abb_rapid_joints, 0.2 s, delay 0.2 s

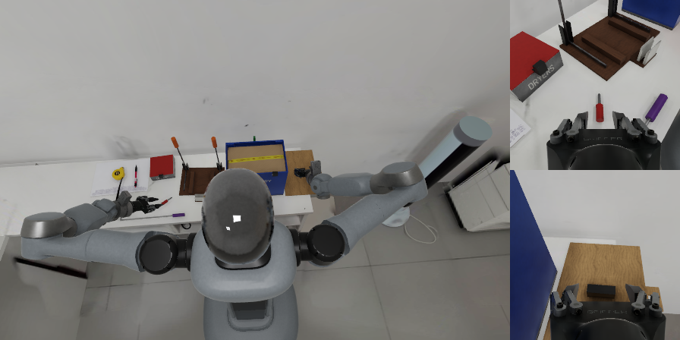R joints -156 -32 68 104 105 12 28, 526 -305 83, 70 8 -71, 10 -99 -1, 74. L joints 141 7 -46 -83 -64 -17 29, 381 438 46, 44 -50 -75, -74 -67 0, 39. Camera -182 -24 1323, 49 -2 -87, -4 -100 0
T_ROB_R: MoveAbsJ [-156.0,-32.2,68.1,104.0,105.2,12.0,28.4], vmax, fine, tool0;
T_ROB_R: g_MoveTo 73.7;
T_ROB_L: MoveAbsJ [141.1,6.5,-45.6,-83.0,-63.6,-17.2,28.7], vmax, fine, tool0;
T_ROB_L: g_MoveTo 39.1;

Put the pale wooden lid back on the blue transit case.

T_ROB_R: MoveAbsJ [-157.2,-37.6,64.9,102.1,109.6,18.3,30.8], vmax, fine, tool0;
T_ROB_R: g_MoveTo 75.1;
T_ROB_L: g_MoveTo 38.5;
